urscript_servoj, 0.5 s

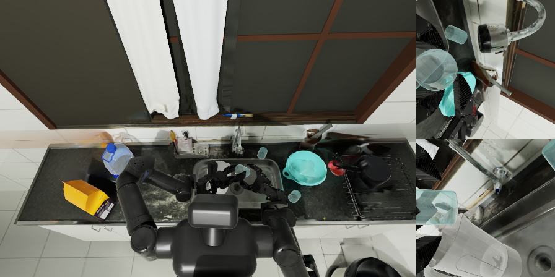R joints 30 -23 -7 -153 -154 -31 -51, 378 -172 222, 72 50 -49, -70 50 -52, 79. L joints 90 151 49 -123 94 -35 29, 384 -151 236, 49 -83 -26, -72 -55 41, 53. Camera -113 4 1321, 54 1 -84, -1 -100 -2
servoj([0.5166, -0.3935, -0.1278, -2.6700, -2.6895, -0.5327, -0.8904]) # right
rq_move(64) # right
servoj([1.5783, 2.6314, 0.8566, -2.1439, 1.6358, -0.6137, 0.5023]) # left
rq_move(126) # left

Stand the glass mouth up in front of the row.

servoj([0.6591, -0.4382, -0.3690, -2.7144, -2.7596, -0.4029, -0.9945]) # right
rq_move(60) # right
servoj([1.4072, 2.4099, 0.7920, -2.3066, 1.7380, -0.4786, 0.3766]) # left
rq_move(225) # left
